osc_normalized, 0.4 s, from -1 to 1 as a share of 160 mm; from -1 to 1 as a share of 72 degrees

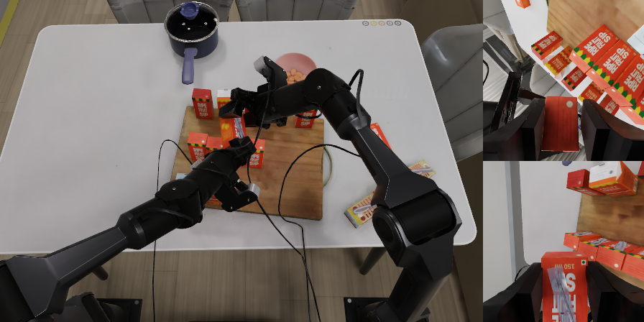R 398 14 227, 17 73 -66, 4 -67 -74, 41. L 329 9 216, 74 -38 -55, -10 75 -66, 36. Camera -9 -1 863, 43 0 -90, -1 -100 0

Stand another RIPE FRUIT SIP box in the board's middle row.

[-0.004, -0.011, -0.002, 0.000, -0.001, -0.002, -0.79, 0.002, -0.005, 0.001, -0.003, -0.001, -0.001, 0.52]
